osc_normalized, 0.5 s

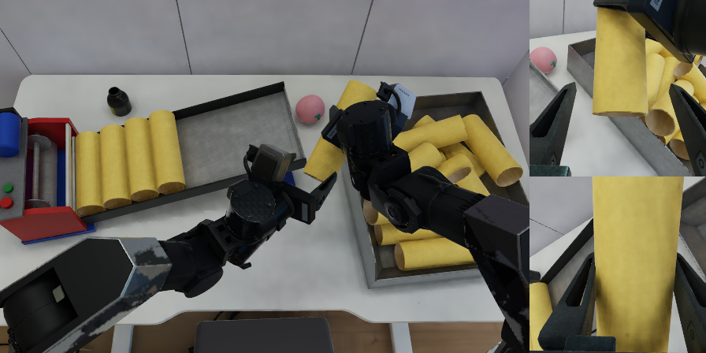R 426 -155 247, 88 4 -48, -23 -84 -49, 54. L 332 -86 241, 74 -64 -20, -59 -76 26, 77. Camera -7 3 863, 47 -2 -88, -2 -100 1

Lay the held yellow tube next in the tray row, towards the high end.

[0.000, 0.000, 0.000, 0.000, 0.000, 0.000, 0.13, 0.106, -0.139, -0.153, 0.007, 0.003, -0.015, -0.59]
